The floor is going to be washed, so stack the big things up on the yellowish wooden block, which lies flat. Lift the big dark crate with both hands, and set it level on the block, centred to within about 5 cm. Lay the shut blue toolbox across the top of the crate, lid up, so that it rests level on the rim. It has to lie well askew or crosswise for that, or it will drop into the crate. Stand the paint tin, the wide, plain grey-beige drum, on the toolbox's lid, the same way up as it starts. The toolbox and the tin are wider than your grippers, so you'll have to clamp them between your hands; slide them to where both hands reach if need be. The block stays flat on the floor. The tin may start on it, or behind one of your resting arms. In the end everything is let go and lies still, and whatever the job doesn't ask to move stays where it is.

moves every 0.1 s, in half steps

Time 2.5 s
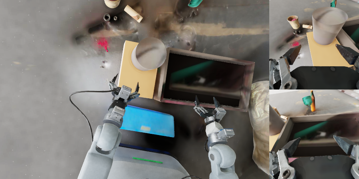C600 R627701232507560580600500491102e625643081 L528701254533557576592498461101e469646114

R493498505501492498486 L500500503497512503487
R488496508500484497486 L500500503493522505487
R464490532502464491490 L494492521491536511490
R438484555504448488500 L495488532486548514500e378476633
R419480571504438488500 L488480550486554517500e369458672
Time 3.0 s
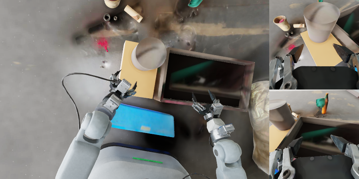C600 R616698240486558580598494521088e638642090 L529700256549566557576499435089e452643133

R410478579503434487500e609490619 L493480553486558517500
R412478583504434485500e597486638 L494484555485558516500
R416478581507434485500 L491484559485556516500
R421484575506434487500 L492486561486554517500
R428486573504434485500 L494486562486552517500
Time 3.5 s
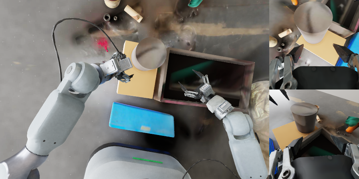C600 R592693258448559562567483572088e656639124 L529695266560578517533495406089e439628177

R433486577505434484500 L502486561485554516500e543442663
R430484580504436485500 L504484568485552516500e568442661
R432486578503442487500 L511486566487546516500
R436488577503448487500 L515488561489542514500
R456494557502464491500 L510494542490530510500
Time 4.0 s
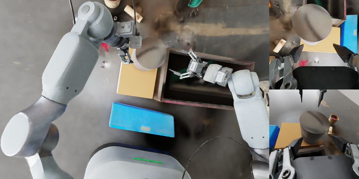C600 R573688275429563532519474595088e652633162 L533691279550585482490485402089e455617211

R476498540501478493500 L506496531492518507500e552454563
R497506516498490496500 L496502515496506505500e516466531
R498502506 L491504508
L494502501
hold
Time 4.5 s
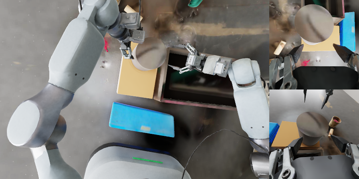C600 R572688278429565527512474596088e649630171 L533691281547586478485483403089e461611218

hold
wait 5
R500522500 L499522502
R502542501 L499544502
R503568500 L500568497
R504580501 L501578496e525508507
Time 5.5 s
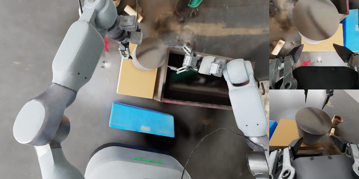C600 R571697279428564526511473596088e646632171 L532700282547585478485483403089e464614218

R493574499 L511570496e525504510
R483560502 L517560495
R476532504 L529530495
R476514504 L529512493
R482504503 L524502496
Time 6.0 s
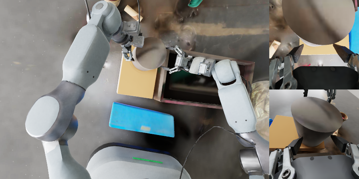C600 R566706279429565526512474596088e640634173 L536709281547586478486482403089e468615220

R485500503 L524498496
R477494500503498503500 L526496493500504497500e505488509
R470488499503496505500 L531492494499504494500e504486511
R471490497502496504500 L528492494499504494500
R474490497 L528492494501504496500
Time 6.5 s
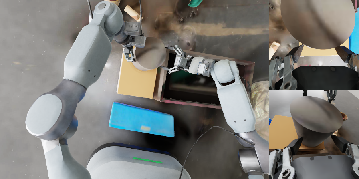C600 R566707280429565527512474596089e640634173 L538709281547585477486482403089e469613221

R474490497 L528492494
R474490497 L528492494
R474490497 L528492494499502494500
R474490497 L528492494
R474490497 L528490494
R474490497 L528490494
R470482499502496504494 L531484494499504494495
R469474500503496505494 L535476495501504493495
R466458501503496505495 L539462493501504493495
R465442502503496505505 L542446493499504492505
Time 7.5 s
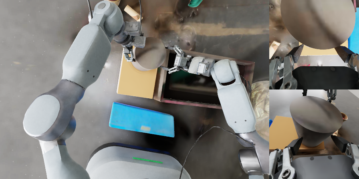C600 R565705279429565526512474596089e640634173 L537707280546586477486482403089e467612221

R469434503505496507500 L545440495500504490500
R469434503505496507500 L544440497502504491500e490472510
R469446500505496507500 L543450494502504491500e493472512
R466454501505496507500 L541460494501506493500
R466466498502496507500 L540472491499506492500
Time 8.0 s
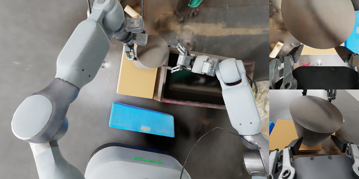C600 R565698280429565527512473596089e643633173 L537700281546586478486482403089e464608222

R467472496502496507500 L542478490499506492500
R468474498502494507500 L542480490499506492500
R467476499502494507500 L543480491501504493500
R469476500503496505500 L542480493501504493500
R467478499503496505500 L542482493500506490500
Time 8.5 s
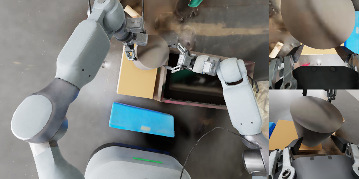C600 R566697280429565526512474596088e643633173 L537700281546586478486482403089e464607222

R466478498505496507500 L540482491500506490500
R467478499505496507500 L542482490499504492500
R467478499503496505500 L542482490499504492500
R467478499503496505500 L543480491499504492500
R467478499503496505500 L543480491499504492500
R453476485503496505500 L526480477499504492500
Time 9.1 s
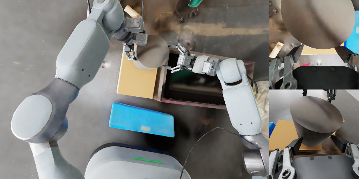C600 R565697279429565527512474596088e643634172 L537700281546586478486482403089e462607221

R437474473503496505500 L510478465499504492500
R413470448505496507500 L487476440499504492500
R403466432505496507500 L473476425501506493500
R390464416504494508500 L460474409501506493500
R388464412503494505500 L459474405499506492500e410468440
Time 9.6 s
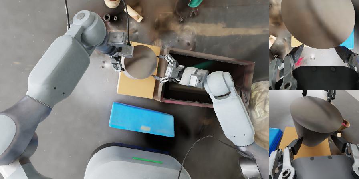C600 R550695265429565527513474596087e644638164 L521698267547586478487482402088e444604209

R390464411503492505500 L457474401499504492500e415460434
R391466409503488505500 L458478399498502493500
R392472408503486505500 L460482396498500493500
R394476409503486505500 L459484398499498492500
R394478409502486507500 L459486398499496492500
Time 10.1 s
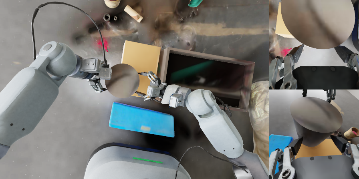C600 R530694245428565523507474596087e641643156 L501697245548586481492482402088e424592190

R396482409502484507500 L460490396499494492500
R399490408502484507500 L462498397499492492500
R400496407502482507500 L460504396498492493500
R403504406501482506500 L463512396499492494500
R406508406501482506500 L462516397499490494500
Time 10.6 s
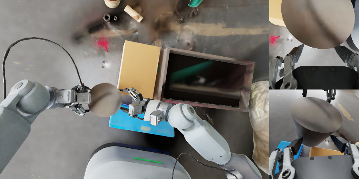C600 R511697226425565515496473596087e636648153 L482700222550586487503484401088e414575172

R410516404501482506500 L468524397498490493500
R415522405501482506500 L474530399498490493500
R419530406501482506500 L478538403498490493500
R420536405499484504500 L481542402498490493500
R425542406498484506500e468512495 L486548406499490492500
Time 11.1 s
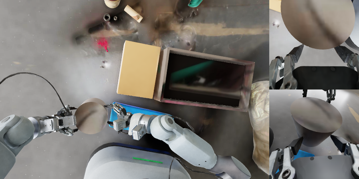C600 R495708206424565506485473595087e629652150 L467711199550586493514484402088e413565165

R425544406499484507500e468512495 L487550407499490492500
R431546411499486504500 L494554415499492492500
R435548412499486504500 L498556419499492492500
R445538428498488506500 L509546438500494490500
R454528440498490506500 L516536451500496490500
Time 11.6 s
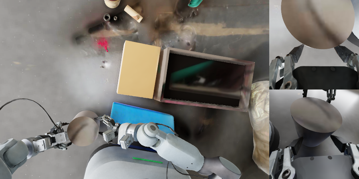C600 R485723189423564499476473593086e622654147 L457726180550586497523484404087e413568168

R465516461501494506500 L529526477500500490500
R471510472501496506500 L534520489500502490500
R477502484 L539512503503502490500
R477496487e492500509 L542508505502502491500
R483498489499498504500e496498512 L537506505501502493500
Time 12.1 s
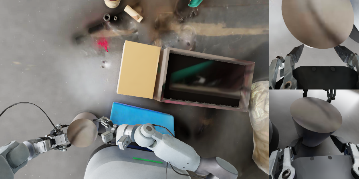C600 R483729186423564498475473593086e620655147 L456731177550586497523483404087e414573170

R486500492500498503500 L532506502501502493500
R494504495500500500500 L520508501499500494500
R500510497501500498500 L510512498
R500506497 L511508499
R498504496 L514502499
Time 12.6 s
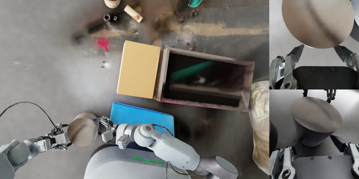C600 R484731186424565499476473593085e620655148 L456733177551586497523483404086e414576170

R498502496 L514500499
R498500496 L514500499
R498500496 L514500499
R498500496 L514500499
R498500496 L514500499
R498500496 L514500499
R501500498500500500514 L503500497500500500514
R507500501500500500510 L491500498500500500510
R529494508500500500507 L484496497500500500507
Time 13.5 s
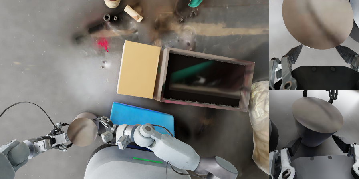C600 R484731185424565498475473593095e622654147 L456733177552585497523483404096e414575170

R551488516 L475492496
R587478529 L471480497
R608466535 L468470502
R628464542 L473460514
R634460541 L484454523
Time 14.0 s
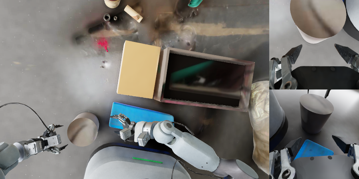C600 R508725189424565497474474593095e639648145 L449726177551586497523482404096e414569168

R638462539 L498448534503498500500
R637462541 L502448535502494501500
R637464541 L516448541502488501500
R640466543 L524448543502484501500
R643470543501508498500 L538450546503480500500
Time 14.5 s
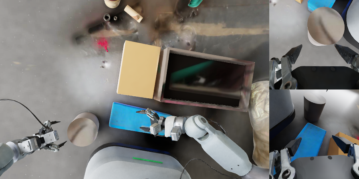C600 R542717197423564498475474593095e661634140 L451714186550587503533483407096e414558164

R643472543500512497500 L545452549504478501500
R641474542495524496500 L557458554503476503500
R641474545493534497500 L567460557503474503500
R642478540491542498500 L583466559504472501500
R642482540490548497500e540444432 L590470560503472503500e502494504
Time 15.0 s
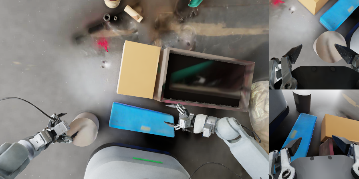C600 R577712206426566513501481598095e675618128 L465706200544588517556487418096e414553160

R644486542488552496500e532446435 L602476562503472503500e498512512
R643484543487554494500 L612482559504472501500
R644488542487554494500 L624488559503472500500
R643490543487556494500 L629490563504474501500
R644494542487556494500 L634494567504476501500
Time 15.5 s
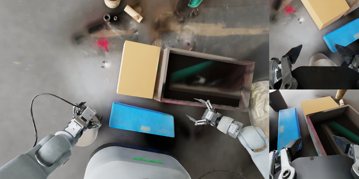C600 R611709217441571537547493588095e681606116 L491704216533590530577492437096e414567167

R647496541488554493500 L635498562503476500500
R648498543488554493500 L637500567504478501500
R647498544487552494500 L635502565504478501500
R648498543488550496500 L637504567504478501500
R651498545489550494500e498504493 L630508569504478501500e585654566
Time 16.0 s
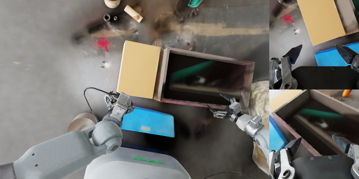C600 R646710226464579550581500558095e683600113 L524706232524589538589495455096e425601185

R653500543488548493500e494514498 L630510569504480501500e603646557
R647500547490546497500 L624512566502478501500
R648500545491544495500 L619514566503480503500
R653498546491544495500 L618512570503480503500
R650496547491544495500 L615516565503480503500
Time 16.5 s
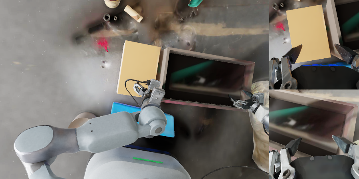C600 R682712236486585550597502523095e681605117 L556709246515589543596497471096e455629198

R652498548491542495500 L615512567503480503500
R638496542493538497500 L599512559502482504500
R628496536493536497500 L587510555500482503500e619532519
R595496525495530496500 L553510540500484503500e583518508
R565494519497524497500e501498534 L533508526502488501500
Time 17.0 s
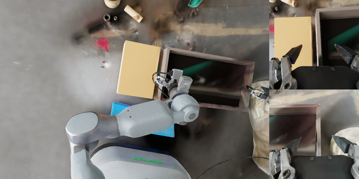C600 R709713244502589546600501493095e679612128 L578712257508589545599499484096e483638205

R532496508498514499500e505490519 L509506518502492501500
R516494503 L502502507
R508496499 L496500505
R510494500 L499498504
R507494501 L499498504
R507494501 L499498504
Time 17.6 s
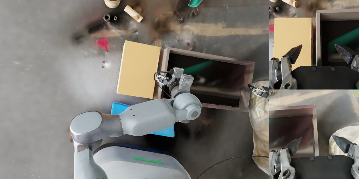C600 R711713244505589545599500490095e679611130 L579712259507589546599499487096e486639205

R507494501
R504494501
R502496501
hold
hold
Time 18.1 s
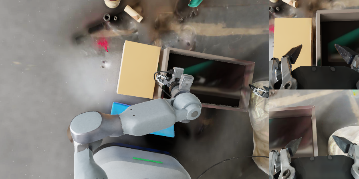C600 R712712245505589545599500489095e679611130 L579712259507589546599499487096e486639205

hold
R500520500500500500460 L500520500502502501460
R500540497500500500460 L499540502502502501460
R497564495499500502460 L497564495499502502460
R497572495499500502479 L495574493499500502478
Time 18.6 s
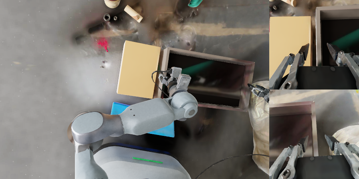C600 R712720245505589546599500489052e678614132 L579719260507588547599499486052e487640204

R499564494497500500491e489514530 L495566493499500502490
R501550496e491508527 L495554493
R505536497 L498538496
R501530496 L499528494
R500516497 L499516494
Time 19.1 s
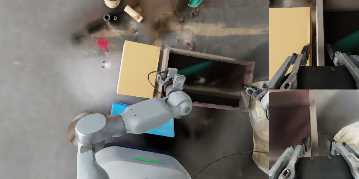C600 R712730244505589545599500489046e675617137 L579729260507588547599500486046e488641202

R498506499 L498508496
L499504494
L499504494
L500504497
hold
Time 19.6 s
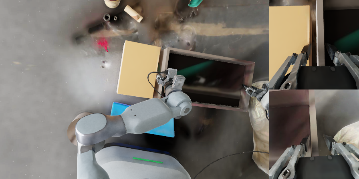C600 R712730244505589545599500489046e675617137 L579730259507588546599500486046e489642202

hold
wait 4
R500500500500500500460 L500500500500500500460
R500500500500500500460 L500498500500500500460
R500498500500500500464 L500498500500500500464
R500498500500500500484 L500496500500500500484
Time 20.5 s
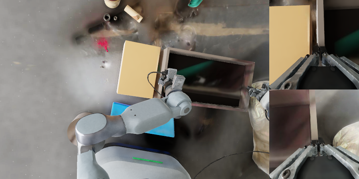C600 R712730244505589545599500489003e675617137 L579730259506588546599500486002e488641202

R500496500
L501496498
R500490500e510482500 L501490498
R500484500e514478499 L500482500e496488515
R500470503 L502468501e495486516
R502456507 L504456508
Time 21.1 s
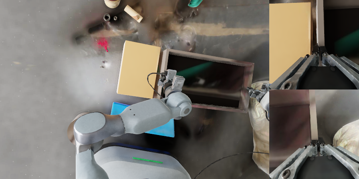C600 R711729242504590543599500490003e677614137 L578729257506590544599501486003e487640203

R506446512 L509448515
R509444518506502499498 L511444519
R506452518506502499498 L509452520
R505462517e513472497 L508460519
R509470515e512476502 L510470516
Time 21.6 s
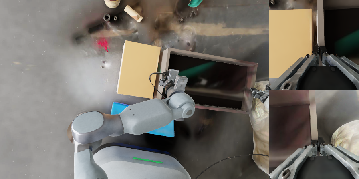C600 R711723242505590543599500489003e679610134 L577723257505589544599501486003e486639205

R509474518 L510476513
R509476518506500499498 L510478516
R509478518506500499498 L510478516e503490513
R509478518506500499498 L510478516
R509478518506500499497 L509480515
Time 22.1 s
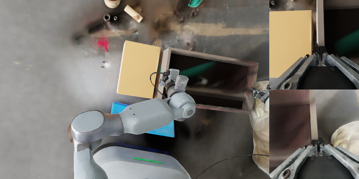C600 R711722242505590543599500489003e680609135 L578721258506589545599501486003e486638206

R507482513 L507484511
R504490508 L503492505
R501494506 L502496504
R502496504
hold
